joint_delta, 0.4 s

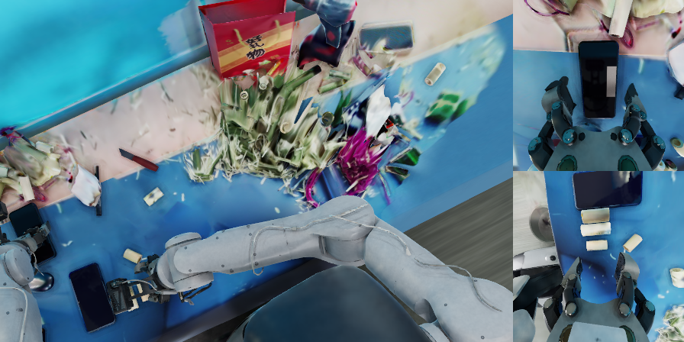R joints -28 -99 4 -66 -38 -5 54, 332 250 75, 8 52 -85, 99 -15 0, 62. L joints 23 -48 -7 -38 4 -6 -34, 580 473 31, 48 0 -88, 0 -100 0, 92. Camera 210 28 1276, 20 -10 -97, -46 -89 0

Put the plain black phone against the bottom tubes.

R483634521320494619537494 L508476501536500493512501
